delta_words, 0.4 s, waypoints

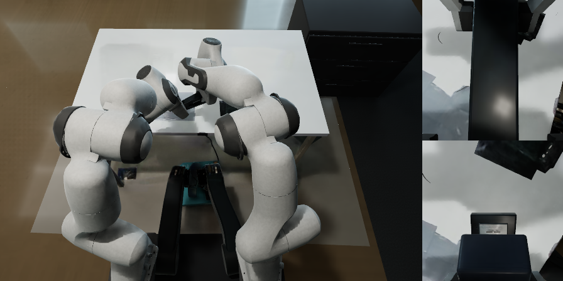R -43 903 768, -18 98 -10, 45 -1 -89, 34. L -128 927 727, 40 90 16, 45 -4 -89, 78. Camera 1034, 1 86 50, 100 -1 0

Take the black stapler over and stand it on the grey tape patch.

R right 2 up 2 near 3 tipaway 0 close 34 L right 2 down 3 away 6 tipaway 1 ccw 1 close 47
